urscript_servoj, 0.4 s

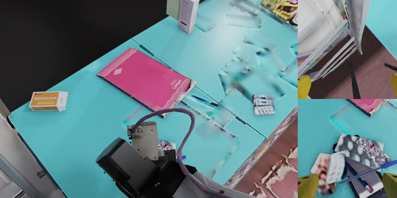R joints 50 103 69 -24 32 38, 343 -43 118, 70 -1 -72, 3 -100 4, 76. L joints 12 78 97 -84 6 11, 273 351 307, 43 -1 -90, -1 -100 1, 94. Camera 68 -33 698, 61 -4 -79, -7 -100 0
servoj([0.8665, 1.7906, 1.1995, -0.4268, 0.5642, 0.6580]) # right
rq_move(50) # right
servoj([0.2062, 1.3557, 1.6936, -1.4722, 0.0995, 0.1887]) # left
rq_move(0) # left

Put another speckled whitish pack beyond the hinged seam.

servoj([0.8739, 1.8159, 1.2085, -0.3878, 0.5820, 0.6723]) # right
rq_move(51) # right
